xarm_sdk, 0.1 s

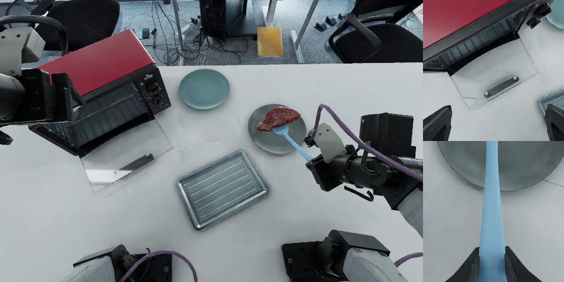R 210 -237 91, 42 14 -89, 39 -92 4, 16. L 272 276 314, 47 -1 -88, 1 -100 1, 75. Camera 53 20 591, 44 0 -90, -6 -100 -3
right.set_servo_cartesian([210.4, -236.8, 91.2, 177.3, -26.4, 24.5])
right.set_gripper_position(148)
left.set_servo_cartesian([272.1, 276.4, 314.1, 179.1, -27.8, 1.3])
left.set_gripper_position(715)

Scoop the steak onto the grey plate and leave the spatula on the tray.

right.set_servo_cartesian([209.7, -237.8, 94.6, 177.8, -16.7, 22.7])
right.set_gripper_position(0)
left.set_servo_cartesian([272.3, 276.5, 314.1, 179.1, -27.8, 1.3])
left.set_gripper_position(718)
